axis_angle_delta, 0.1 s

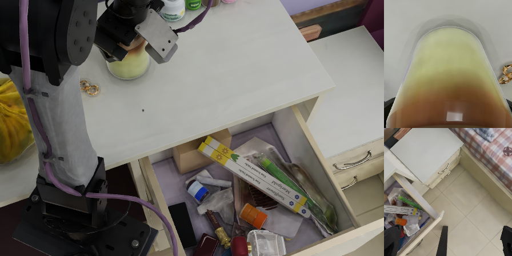R 283 -274 316, 48 0 -88, -1 -100 -1, 90. L 322 328 72, 2 30 -96, -100 9 1, 89. Camera -116 5 716, 44 18 -88, 40 -92 1

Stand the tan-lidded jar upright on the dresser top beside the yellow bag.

right position: 0.0 0.0 0.0
left position: -0.3 -1.4 4.3; rotation: -0.77 0.64 0.07 0.4; gripper: 9.0
